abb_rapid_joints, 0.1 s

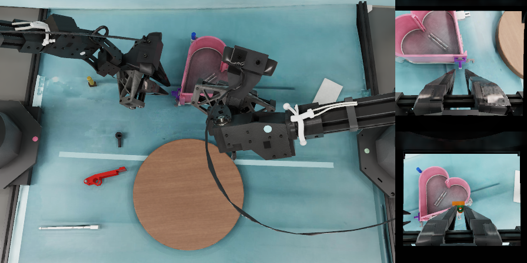R joints 6 23 0 -41 88 120, 99 -65 148, 68 -19 -71, -27 -96 0, 12. L joints 33 5 44 97 -28 -65, 133 86 62, -11 -70 -71, -99 16 -1, 18. Camera -184 37 815, 27 -3 -96, 2 -100 4
T_ROB_R: MoveAbsJ [6.1,22.8,-0.1,-41.1,87.7,120.3], vmax, fine, tool0;
T_ROB_R: g_MoveTo 12.3;
T_ROB_L: MoveAbsJ [33.0,5.2,43.5,96.6,-28.2,-64.9], vmax, fine, tool0;
T_ROB_L: g_MoveTo 17.8;

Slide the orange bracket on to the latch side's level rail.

T_ROB_R: MoveAbsJ [7.6,26.1,1.4,-43.6,81.1,119.3], vmax, fine, tool0;
T_ROB_R: g_MoveTo 0.0;
T_ROB_L: g_MoveTo 18.4;
